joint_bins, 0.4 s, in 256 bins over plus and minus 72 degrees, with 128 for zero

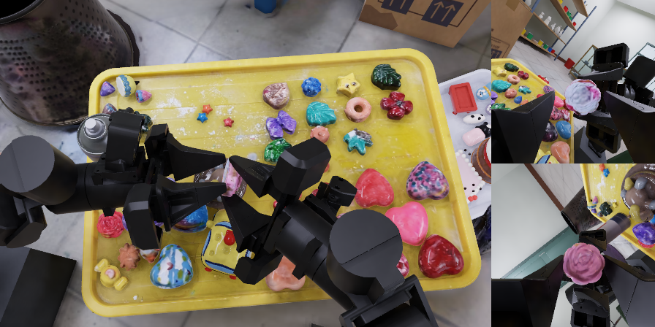R joints 41 49 24 11 -19 121, 203 -60 197, 48 84 -24, -60 12 -79, 43. L joints -52 85 25 62 18 -42, 205 -39 196, 34 -94 4, -72 -24 66, 61. Camera 70 -109 679, 31 8 -95, 24 -97 0

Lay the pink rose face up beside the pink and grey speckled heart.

109 123 131 105 130 77 112 136 120 171 41 121 135 184
